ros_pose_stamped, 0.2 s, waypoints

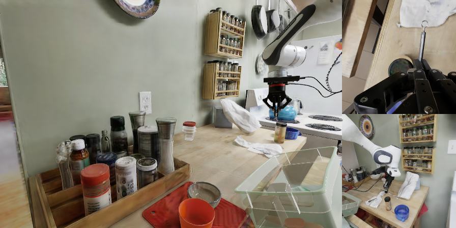R 322 -177 147, -16 26 -95, 95 30 -8, 5. Camera 51 773 310, 74 -65 -19, -66 -75 1
pose: {position: {x: 0.3217, y: -0.1767, z: 0.1471}, orientation: {x: -0.590, y: -0.792, z: -0.058, w: 0.145}}
gripper: {position: 0.0049}

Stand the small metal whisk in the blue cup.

pose: {position: {x: 0.3003, y: -0.2113, z: 0.1666}, orientation: {x: -0.554, y: -0.813, z: -0.084, w: 0.159}}
gripper: {position: 0.0000}
